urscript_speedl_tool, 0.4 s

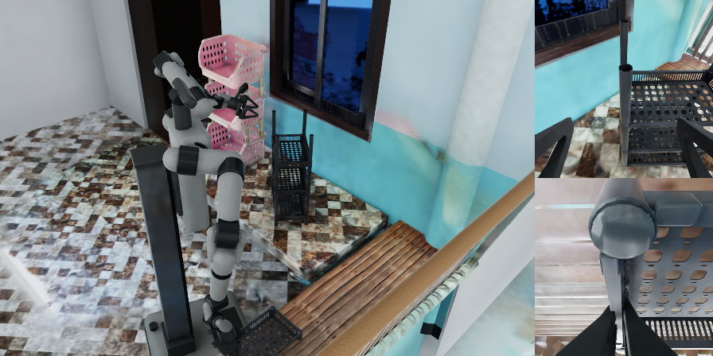R -111 1428 982, 23 94 -26, 75 0 66, 5. L -53 983 1997, 94 34 2, 3 0 -100, 89. Camera 1482, 0 56 83, 100 0 0

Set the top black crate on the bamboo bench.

speedl(in_tool([0.008, 0.006, 0.020, -0.01, 0.00, 0.00]), a=5) # right
rq_move(255) # right
speedl(in_tool([0.000, 0.000, 0.000, 0.00, 0.00, 0.00]), a=5) # left
rq_move(3) # left
